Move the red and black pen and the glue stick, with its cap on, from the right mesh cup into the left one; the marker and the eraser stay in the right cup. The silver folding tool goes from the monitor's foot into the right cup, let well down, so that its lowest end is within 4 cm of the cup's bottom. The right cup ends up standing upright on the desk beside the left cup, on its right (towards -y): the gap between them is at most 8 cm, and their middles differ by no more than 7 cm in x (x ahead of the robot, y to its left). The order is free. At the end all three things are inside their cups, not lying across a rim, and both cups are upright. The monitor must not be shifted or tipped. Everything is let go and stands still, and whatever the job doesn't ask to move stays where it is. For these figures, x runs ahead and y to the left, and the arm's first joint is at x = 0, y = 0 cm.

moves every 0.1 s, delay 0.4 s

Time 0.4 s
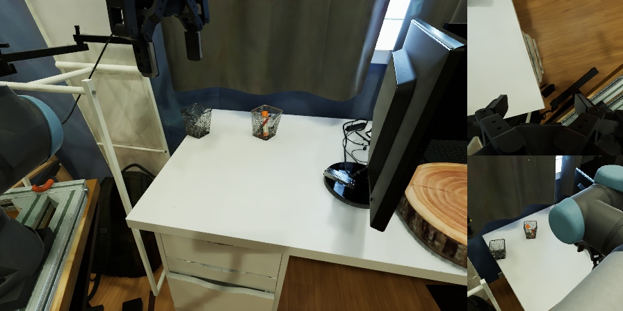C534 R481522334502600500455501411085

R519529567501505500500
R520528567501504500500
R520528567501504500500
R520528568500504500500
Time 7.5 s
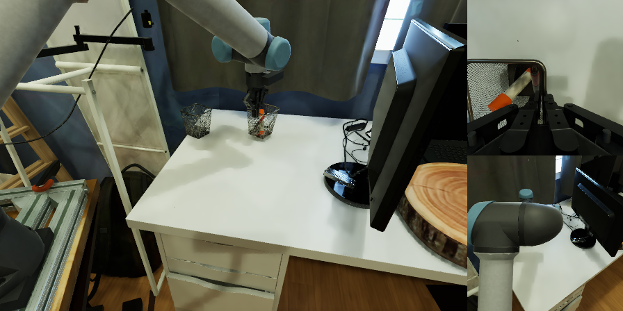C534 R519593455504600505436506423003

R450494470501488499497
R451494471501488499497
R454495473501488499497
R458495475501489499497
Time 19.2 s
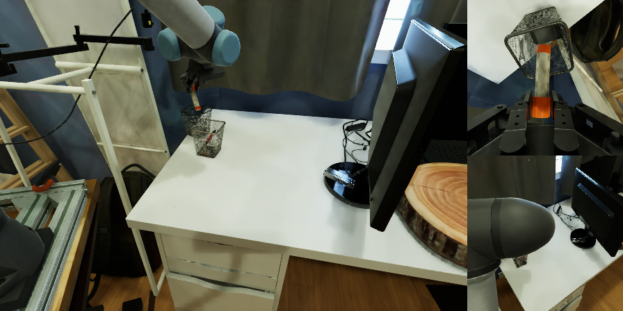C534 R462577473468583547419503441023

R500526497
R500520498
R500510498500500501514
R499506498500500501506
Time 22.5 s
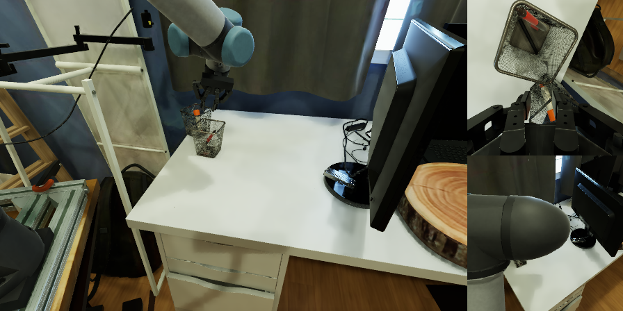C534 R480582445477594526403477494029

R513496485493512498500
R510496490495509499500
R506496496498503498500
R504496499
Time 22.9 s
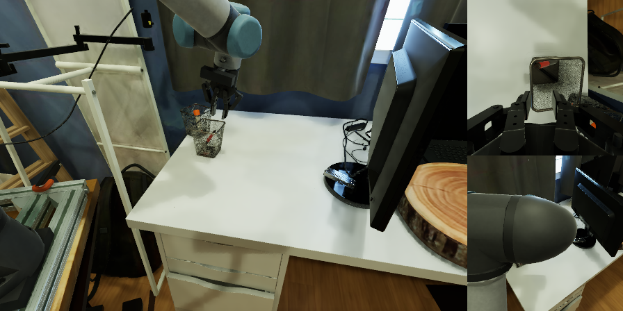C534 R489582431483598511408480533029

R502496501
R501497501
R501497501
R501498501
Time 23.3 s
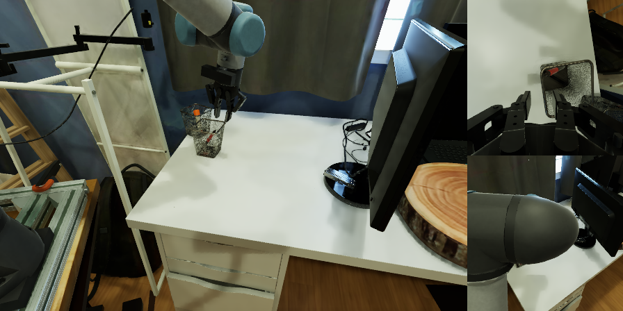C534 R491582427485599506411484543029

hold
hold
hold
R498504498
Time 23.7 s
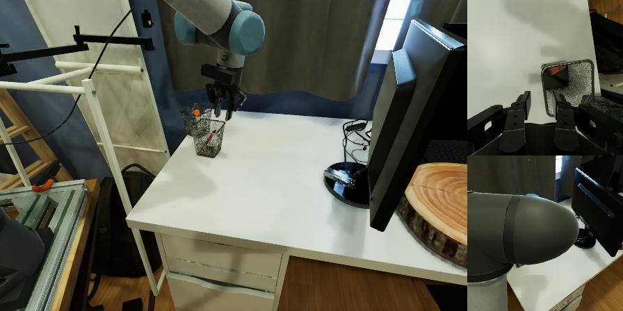C534 R492581427486599506411484543029

R496508495
R491517489500501500500
R489523485
R490524486
R494521491
R494513497
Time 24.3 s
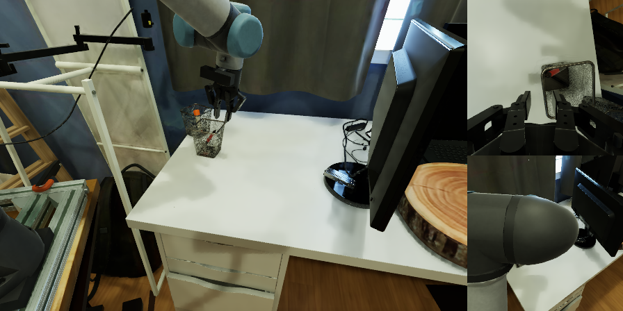C534 R491583426486599506411485543029

R492509500
R489504503
R489504503
R486503505500501502500
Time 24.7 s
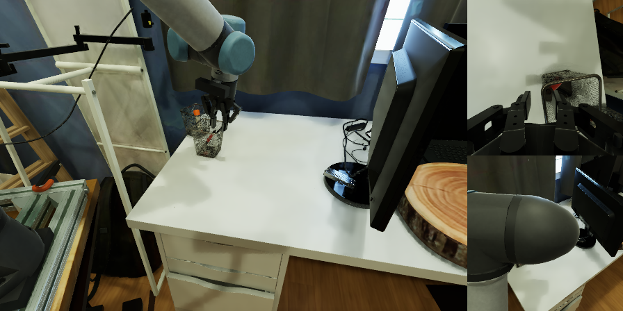C534 R488590423487599507411485544029

R484502506
R481500509502500504500
R480499510503500506500
R483500509503500507500
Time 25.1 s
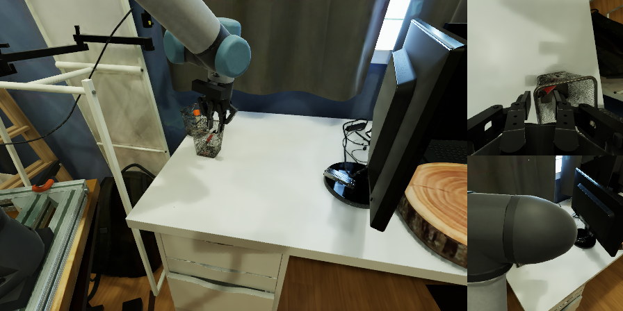C534 R485591424486599507411485544029

R486501507502500505500
R492501503
R496502501
R498502499500500501471
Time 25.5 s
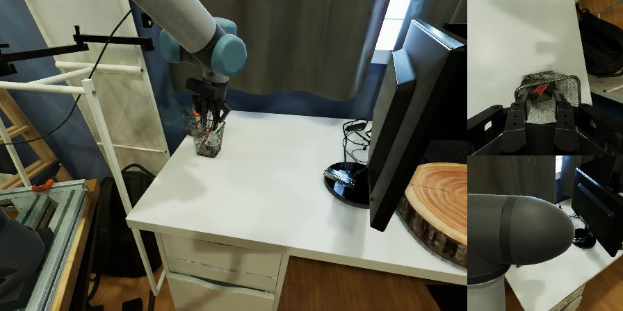C534 R479590427482598509412479544029

R498502499500500501471
R498502499500500501472
R499502499500500501487
R499502499500500501490
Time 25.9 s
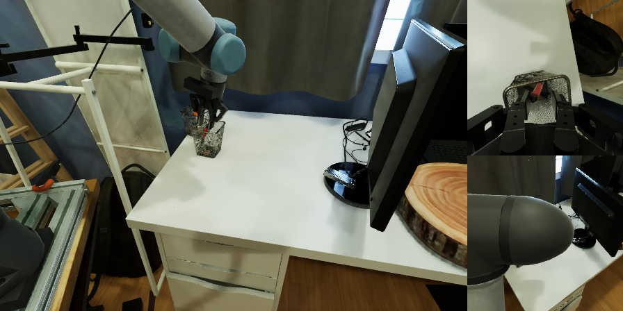C534 R477590429479597511413476543029

R499502499500500500490
R499502499500500500490
hold
hold
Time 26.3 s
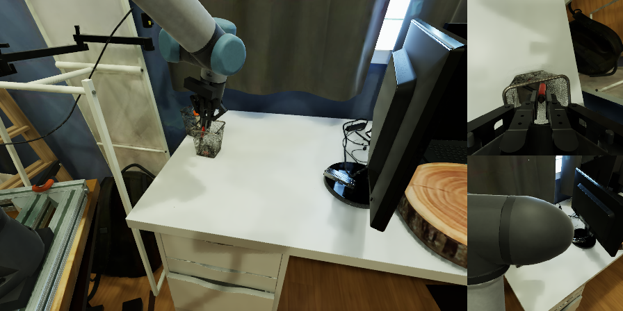C534 R477590429479597511413476543010

hold
hold
hold
hold
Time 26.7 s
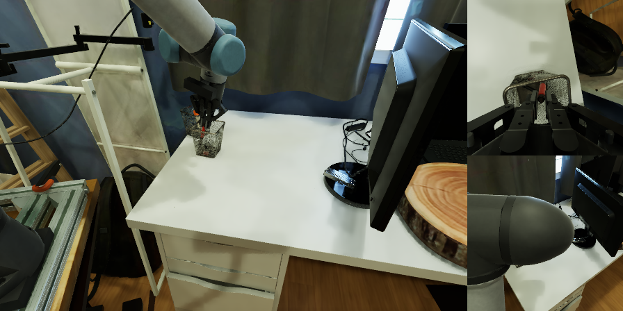C534 R477590429479597511413476543010

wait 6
R501497499
R502492499
R506480500
R509471501
R511460502
R510456502
R508450503
R508448504
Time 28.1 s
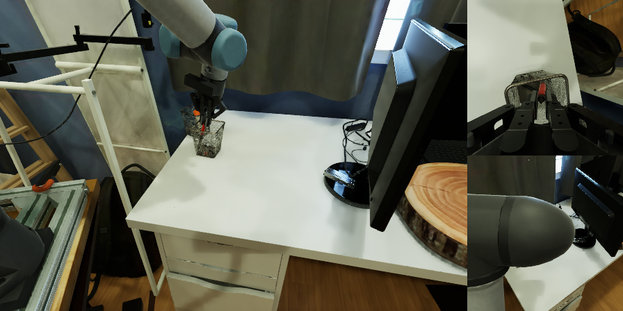C534 R477586429478597511413475543010

R505454507
R503463510500502500490
R496479520501504501490
R491489529502506501490
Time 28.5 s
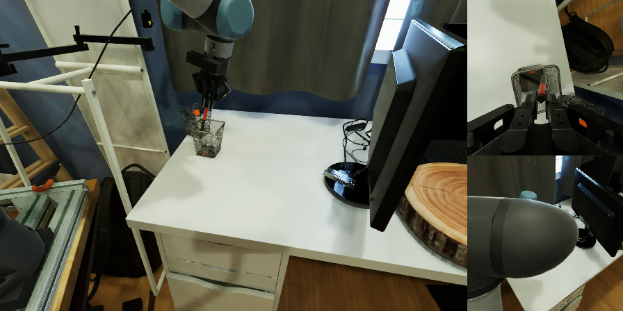C534 R480571429478597511413475543010

R483499543503509502490
R479503551503511503490
R478505554503511504490
R480505550503510504490
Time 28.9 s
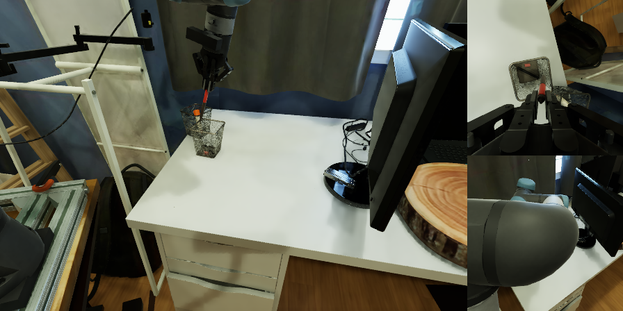C534 R480560434477597512415474546010

R484504541502508503490
R487503534502507502490
R492502523501504501490
R495501516501503501490
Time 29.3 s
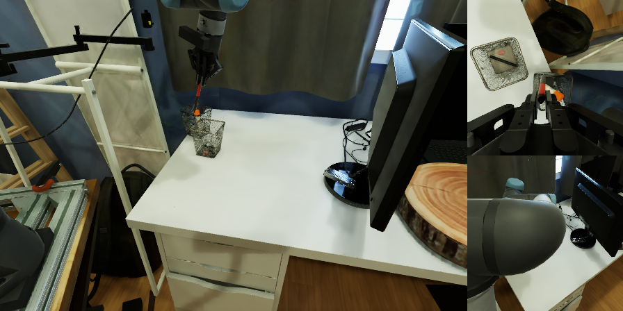C534 R472561451475595518423469555010

R498500508
R499500504
R500499502
R500499502
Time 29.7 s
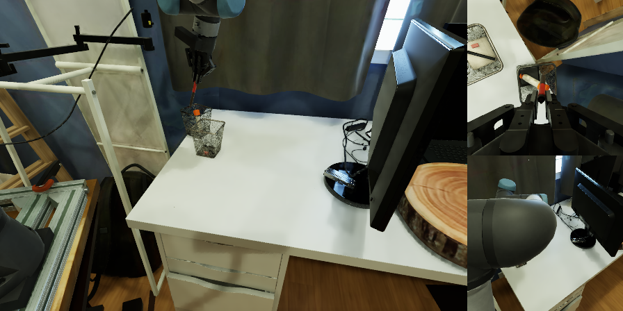C534 R468563462474594521428466561010

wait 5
R500505501
R499510500
R498523500
R496533499
R496539499
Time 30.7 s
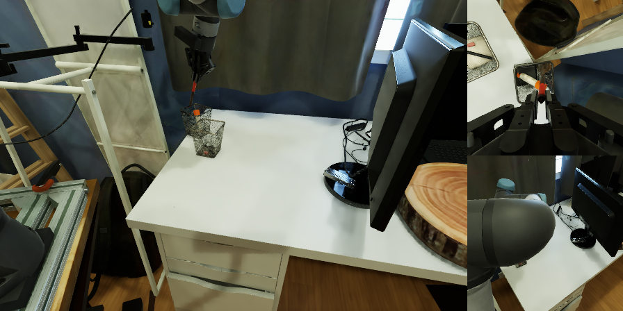C534 R467563463474594522429466561010

R495539498
R496535498
R496533498
R497530498
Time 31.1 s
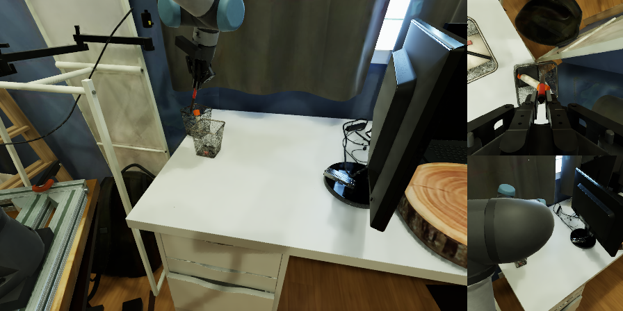C534 R467571463474594522429466561010

R497530498
R497523498
R497517498
R498509498500500501516
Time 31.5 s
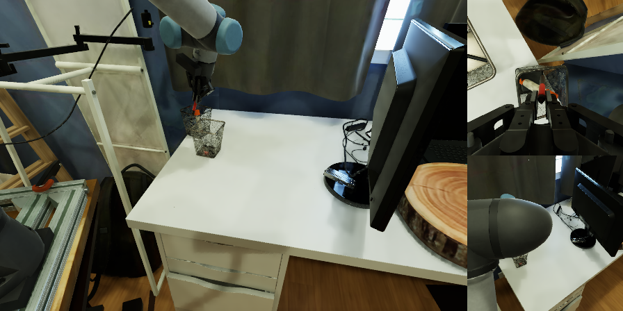C534 R466583463474594522429466561010

R498505498500500501516
R498502498500500500516
R499502498499501500508
R499502498
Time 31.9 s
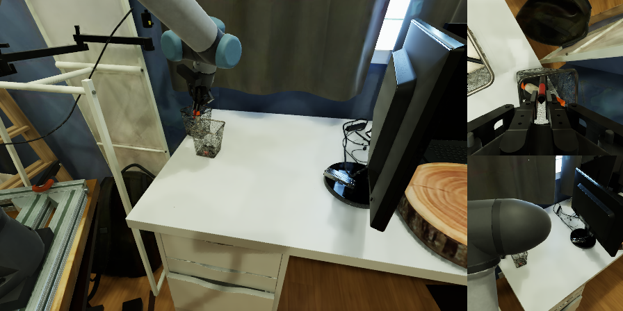C534 R465590463474594522429466561010

R499501498
hold
hold
hold
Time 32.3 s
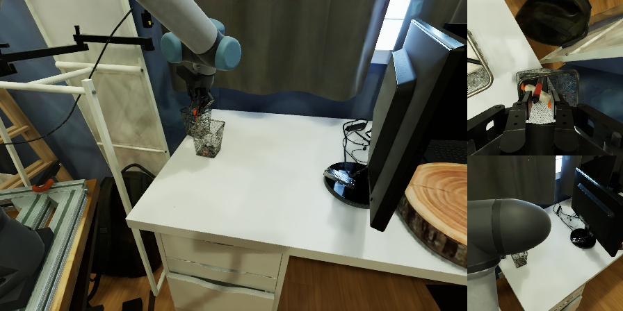C534 R465590463474594523429466561026

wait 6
R501494500
R501489500
R501475499
R502464499
R509461496500497498514
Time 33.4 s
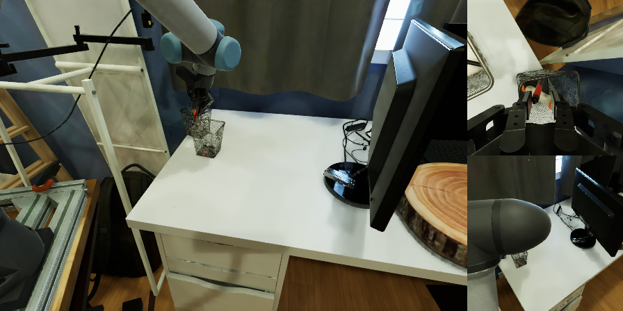C534 R465591463474594522429466562026

R514466494499495496514
R526481487496491493513
R534490483494488491500
R548499475490482488500
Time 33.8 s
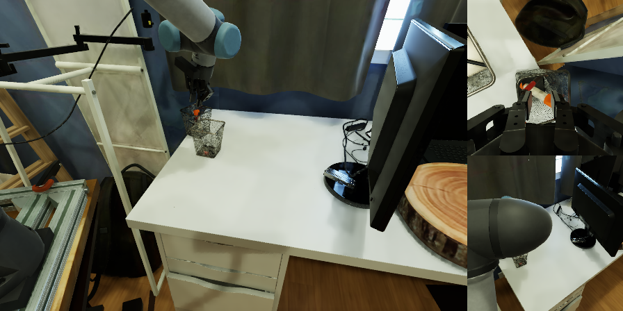C534 R465582462474594522429466562027

R555502471488478486500
R563504466485475485500
R566505464484474486500
R568507462482474488500
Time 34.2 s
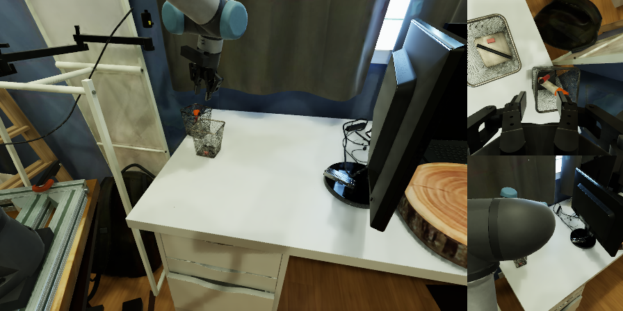C534 R474575457480597514419476554040

R568510462481474489500
R568514463480475491500
R567517463480476492500
R566520464480478494500
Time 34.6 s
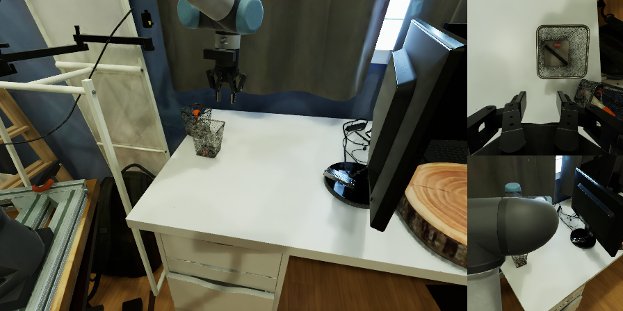C534 R497576445498600492404500528040

R565522464480479495500
R565524465479481497500
R565525464479482498500
R563525465479483499500
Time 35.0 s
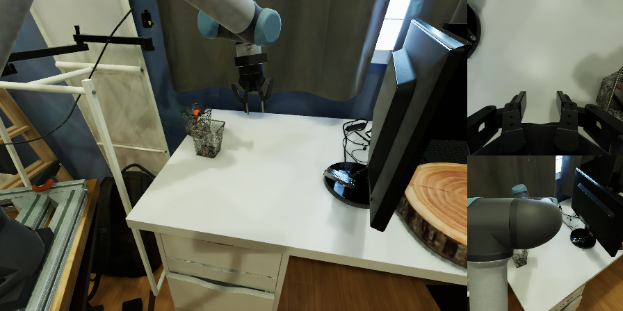C534 R521580431516594470401515495040

R561525466480484499500
R554522471481486500500
R548520474483488500500
R538516479486491501500
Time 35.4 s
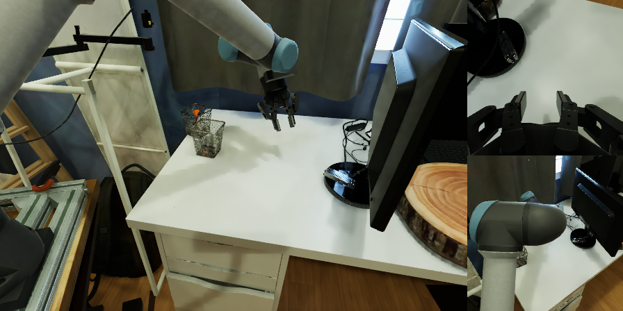C534 R544588419530583452407514467040

R531514482489493501500
R520510489493496501500
R514508493495497501500
R507505497
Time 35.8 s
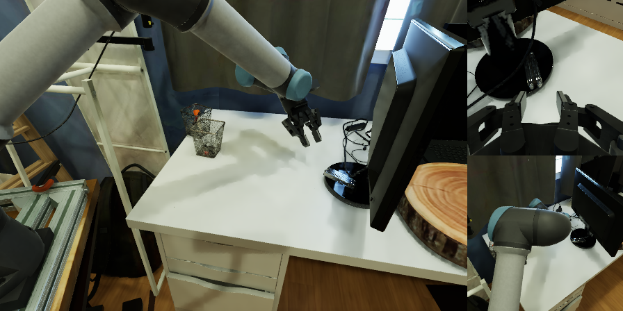C534 R563595408540570440414505449040

R504504498
R501503499
R501503500
hold
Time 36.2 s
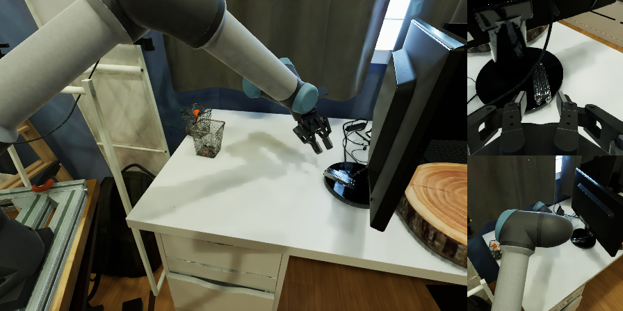C534 R570598404543565437417500444040

hold
hold
hold
R500503498500499500500
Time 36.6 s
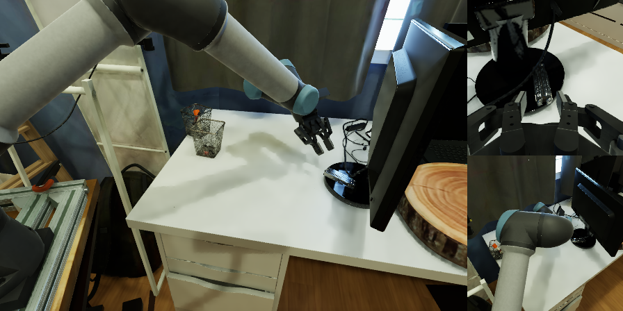C534 R571598404543564436417499444040

R500505496500497500500
R501512492500493500500
R501516490500490500500
R503517489500491500500
R503516489500494500500
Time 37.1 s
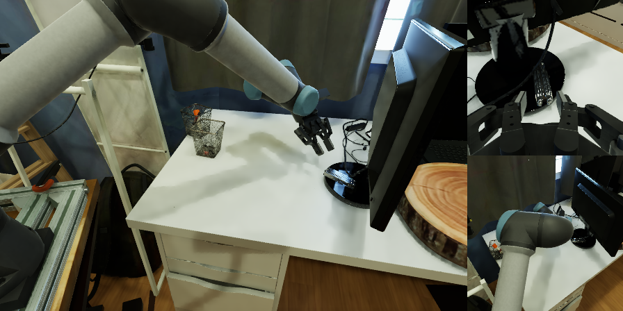C534 R571599404543564437418499443040

R505515490
R505514491
R505514492
R506513492
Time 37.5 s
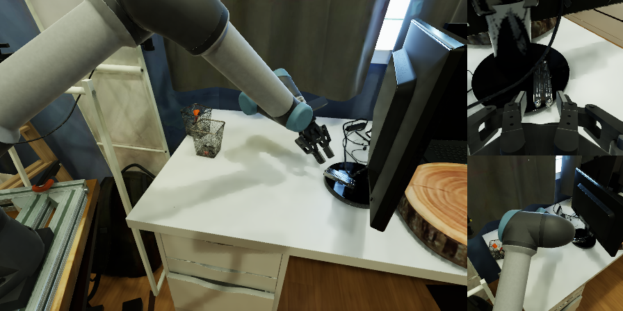C534 R572604401550564442424500435040

R505511493
R505509494
R502505497
R501503499
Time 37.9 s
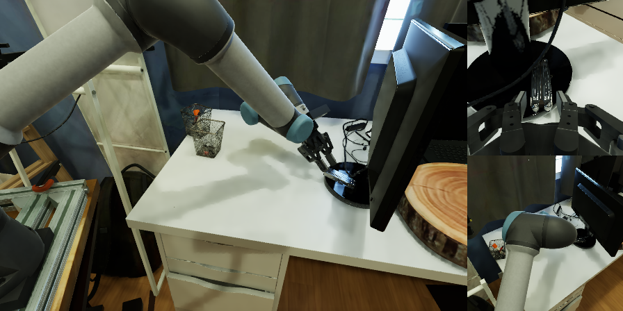C534 R574609397551564442425500434040

R500500501500499500460
R500500501500499500460
R500500501500500500461
R499501500501500500470
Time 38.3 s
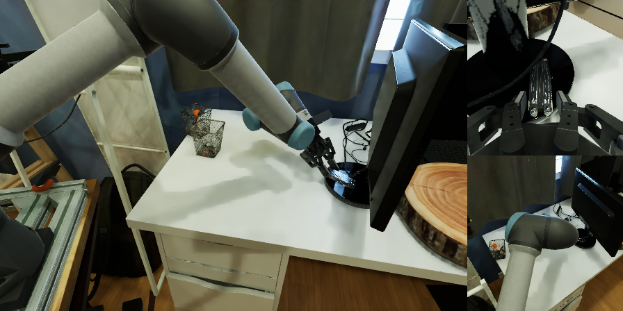C534 R576612395551564442425499434040

R499501500500500500470
R499501500500500500470
hold
hold
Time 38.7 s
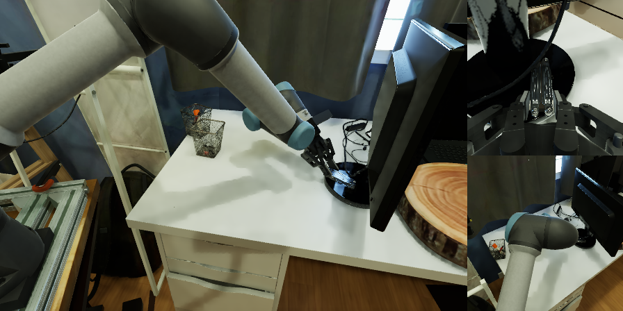C534 R576612395551564442425500434030

hold
hold
hold
hold
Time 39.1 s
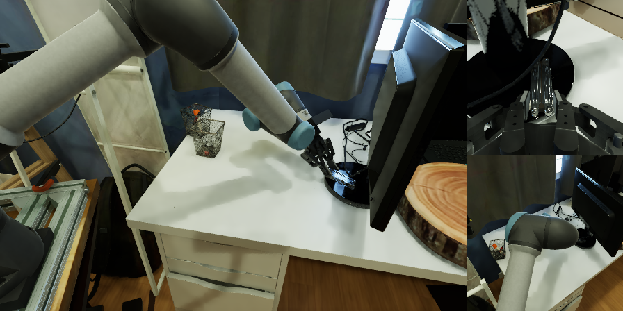C534 R576612395551564442425500434030

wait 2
R495499504
R491498507
R482495514
R478491518
R471479523
R470469523
R464460525504500501490
R460458525507501503490
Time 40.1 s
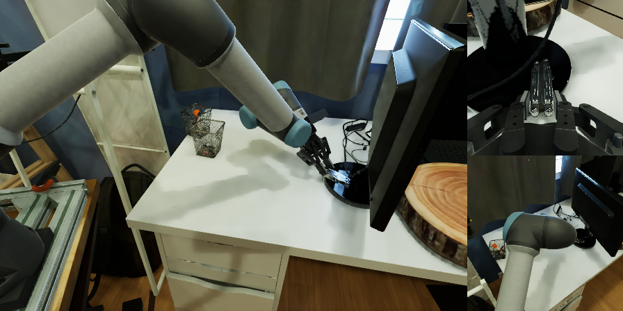C534 R572612398550564442425499434030

R451457526516502507490
R445458526521503510490
R440458527526505513490
R439458527526505514490
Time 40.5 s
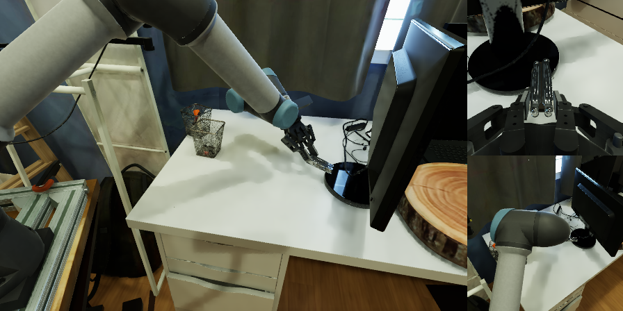C534 R559603406549566444425499434030

R438459527527506515490
R438459526526506515490
R437462527525507515490
R437465527524506515490
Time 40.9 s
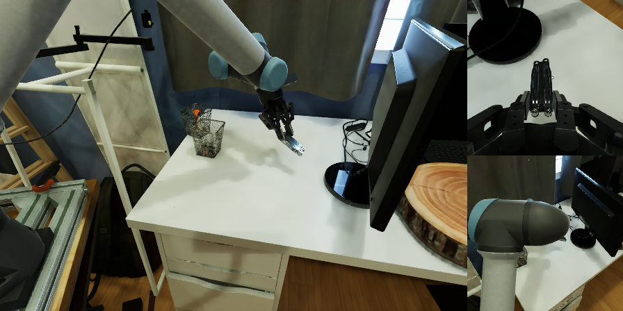C534 R539590415535585461422504438030

R434473527522505515490
R433478527520505514490
R437487525516504511490
R443491524513504509490
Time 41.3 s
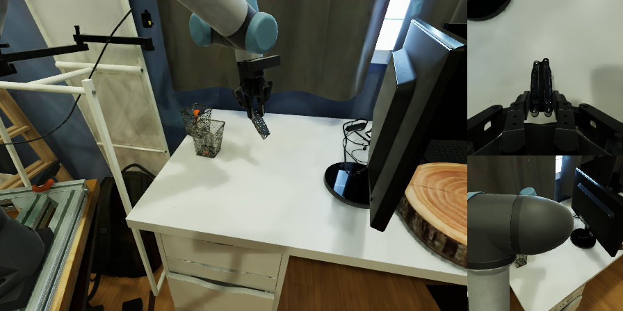C534 R515577425514598489416506446030

R454495519509503506490
R462495516507502505490
R475496511505501503490
R484496508504501502490
